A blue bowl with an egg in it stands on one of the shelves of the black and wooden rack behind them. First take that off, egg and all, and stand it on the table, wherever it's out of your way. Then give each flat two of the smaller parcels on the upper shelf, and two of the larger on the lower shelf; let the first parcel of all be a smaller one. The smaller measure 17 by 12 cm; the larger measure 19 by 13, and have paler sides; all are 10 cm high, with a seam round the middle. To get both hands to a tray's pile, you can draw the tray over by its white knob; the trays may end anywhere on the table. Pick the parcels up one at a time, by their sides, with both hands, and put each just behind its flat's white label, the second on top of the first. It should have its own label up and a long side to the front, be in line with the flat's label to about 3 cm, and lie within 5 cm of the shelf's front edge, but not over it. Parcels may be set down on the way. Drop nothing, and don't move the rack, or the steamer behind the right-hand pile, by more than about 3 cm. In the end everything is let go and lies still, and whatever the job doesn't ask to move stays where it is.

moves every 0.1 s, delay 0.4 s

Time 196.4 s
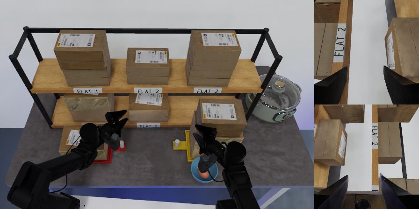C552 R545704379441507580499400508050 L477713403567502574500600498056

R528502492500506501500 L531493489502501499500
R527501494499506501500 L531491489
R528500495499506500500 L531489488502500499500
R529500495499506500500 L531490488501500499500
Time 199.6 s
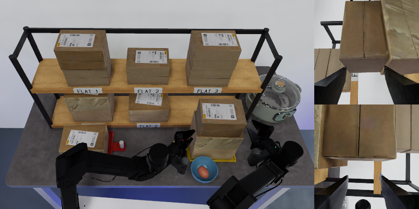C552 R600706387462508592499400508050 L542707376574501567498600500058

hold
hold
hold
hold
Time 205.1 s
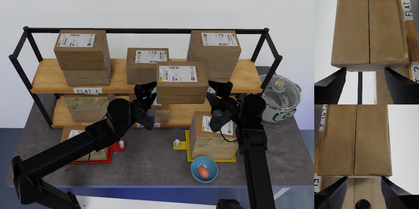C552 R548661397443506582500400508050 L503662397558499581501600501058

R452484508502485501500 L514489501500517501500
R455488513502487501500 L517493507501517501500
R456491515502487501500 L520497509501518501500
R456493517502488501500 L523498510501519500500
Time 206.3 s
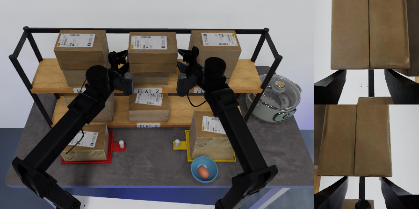C552 R524651425447508584500400510050 L479651424541500591500600500058

R462507487503484502500 L538509484503522500500
R467506485503485502500 L536508483502520500500
R471505488502487501500 L532507485501517501500
R479504493501492500500 L523507490499512501500
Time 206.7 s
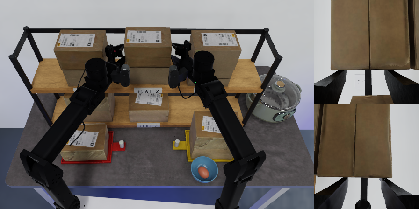C552 R520654435451509587500400510050 L475654435538500592500600500058

R486504496500496500500 L517506493499508501500
R490504499500498499500 L512506496499506501500
R494504500500498499500 L507505496499504501500
R497504501500499499500 L504505497499503501500
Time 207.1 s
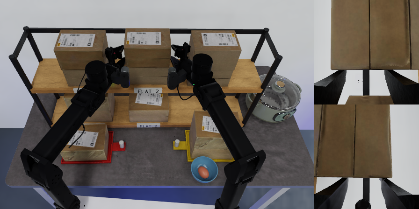C552 R519656435452507588501400508050 L474656435538498592501600502058

R500503501 L502505498498503501500
R502503502500500499500 L500504499498502501500
R504503503 L497504499499501501500
R507502503500502499500 L495503500499500501500
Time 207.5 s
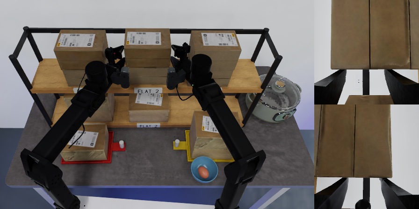C552 R520656436454507589501400508050 L474656435538498593501600502058

R507501503 L493502501499499501500
R506501503501502500500 L495502501
R503500503 L497502500
R501499502 L499501499
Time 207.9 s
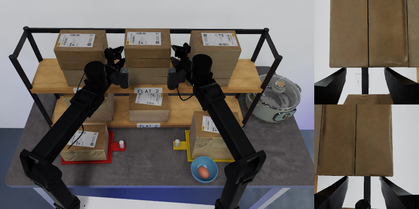C552 R520656436454507588500400509050 L474656435539498592500600502058

R502498502
R502498503
R501499503 L499502500
R501500502
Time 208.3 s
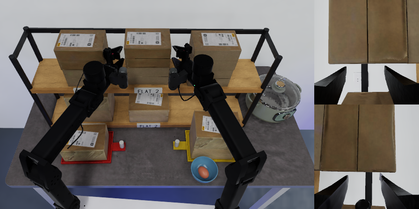C552 R522657436455508589500400509050 L473657435538499593500600501058

hold
hold
hold
hold
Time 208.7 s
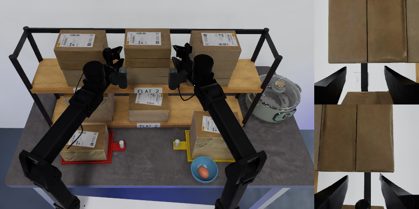C552 R522656436455507589501400508050 L472657435538499593500600501058

R505504493500499499500 L499505493
R509507485 L497508485
R515509477500497498500 L498510480
R517508472501496498500 L501511477
R521511474501496498500 L507515479
R521513476501496499500 L512515481
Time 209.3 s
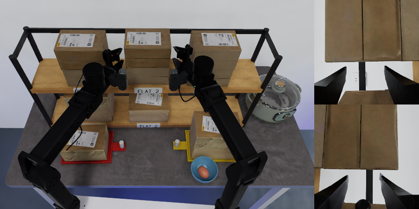C552 R523658435456508589500400509050 L472659433538501593499600500058

R524514480502496499500 L516516483502499500500
R525513482502496499500 L518516485
R527513485502497499500 L519516486503500500500
R527513486502497500500 L520516487
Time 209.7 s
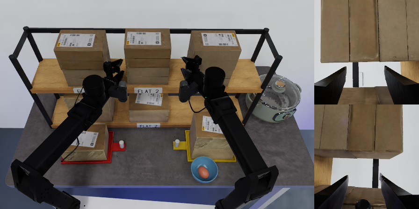C552 R532663426454509588497400509050 L474665424539501592499600500058

R528514487502497500500 L521515487502501499500
R528514488502498499500 L521515487
R527514489 L521516487502501498500
R528515489 L522517487
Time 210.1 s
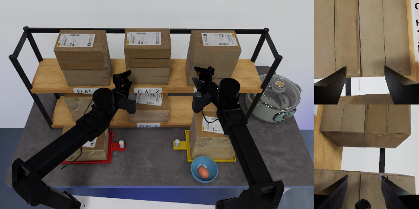C552 R543670420452509587496400508050 L482673418540501592498600501058

R528515489 L522516487502501499500
R528515489502498499500 L521516487
R527515488 L520516487502501499500
R527515488502499499500 L521517486
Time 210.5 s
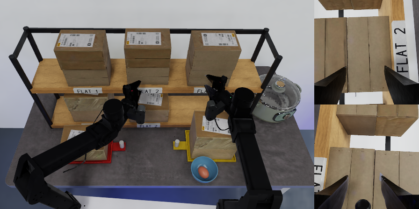C552 R556676417452508588496400506050 L491681413543500590498600501058

R526515488 L521517486502501498500
R526516488501500499500 L521517485
R526517487 L520516485502501498500
R526517487501499499500 L520516485
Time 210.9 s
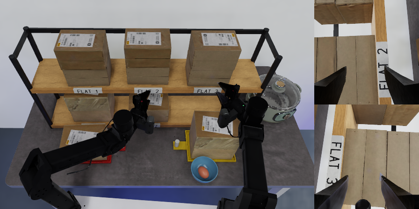C552 R568683413453507588495400505050 L500689408545499589497600502058

R526517487501499499500 L519517485502501499500
R525518486 L520518484
R524520485501500500500 L520518484502501498500
R523521485 L519517484
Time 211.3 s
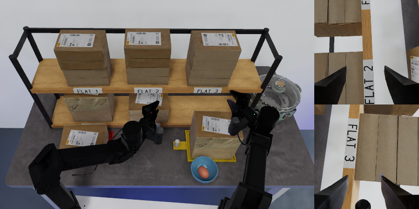C552 R580690410455506589495400504050 L508697402547498588498600503058

R521522485500500500500 L518517484501501498500
R519523485 L518518483
R515526484499500500500 L519519482501501499500
R513529484499500501500 L519520482502501499500
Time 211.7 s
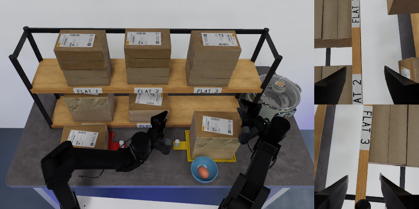C552 R591698405457506590494400503050 L517706396550497587498600505058

R509530484 L518519482502501498500
R506531484499500501500 L517518482501501498500
R502531483499500502500 L517518482501501498500
R500530483499500502500 L516516483501501498500
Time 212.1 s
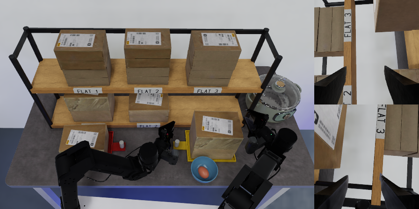C552 R600708400459506591495400505050 L525714389552497586498600505058

R498518489 L510510489
R497514491499499501500 L508507491501500498500
R497515491 L507507492
R497517490498499502500 L508509491501501499500
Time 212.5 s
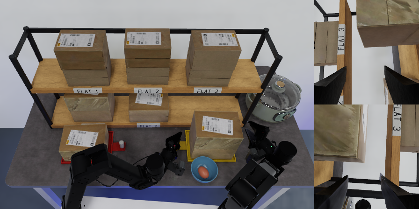C552 R603721394461507592497400506050 L532722382554496584498600506058

R497513492 L507506492
R498509494 L504503495
R497507495499499502500 L503503496
R497507495 L503503497
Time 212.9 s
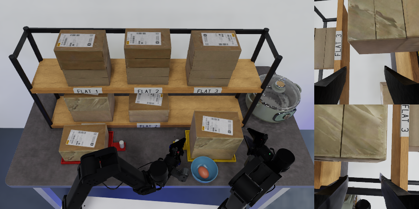C552 R603727390461508592498400507050 L535727379555495583498600507058

R497507495 L503504496
R497507495 L503503495501500499500
R497507495 L503503495
R497507496 L503503496
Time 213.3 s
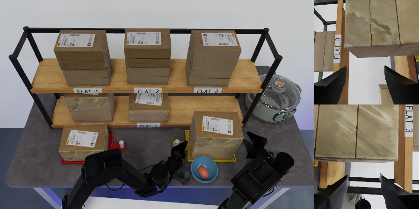C552 R603730388461508592498400508050 L537729377556494583499600508058

R497504497 L502502498
R497501498
R497501498
R497501499
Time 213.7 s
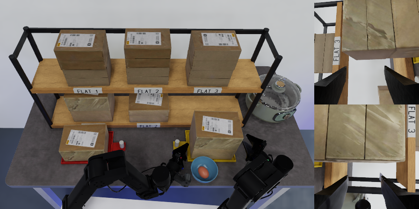C552 R603733387461508592499400508050 L539730375556494582499600509058

R497501499
R498501499
R498501499
hold
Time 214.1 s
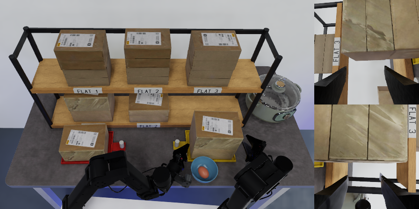C552 R603734386461508592499400508050 L539731375556493582499600509058

hold
hold
hold
R498500500 L503499506
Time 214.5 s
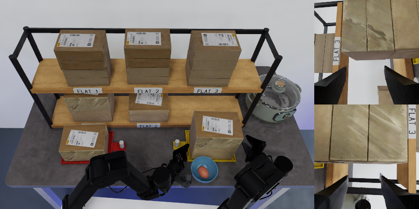C552 R602734386460508591499400508050 L539730375556493583500600509058

R497500500 L506499512
R495499501 L510500521
R495499501 L512502525
R495499501 L512502524
R496499501 L511503520
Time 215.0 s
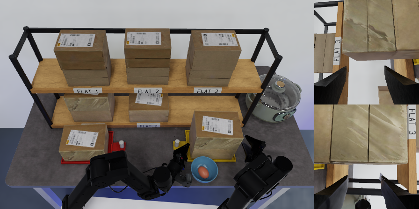C552 R602734386460508591500400509050 L540730376556492583500600509058

R489499499500498501500 L516502507500505500500
R481499497500495502500 L521502496500507500500
R476498493500489503500 L524502486501512501500
R472498490501484503500 L525502480501516502500
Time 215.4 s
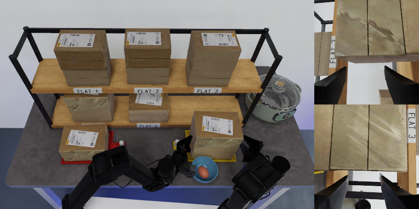C552 R599734386459508591499400509050 L543729385555492583500600509058

R466497487501480504500 L529501474502520502500
R466497487501479503500 L529501474502520502500
R467494488501480503500 L528496474502519501500
R467490488501479502500 L528490474502519500500
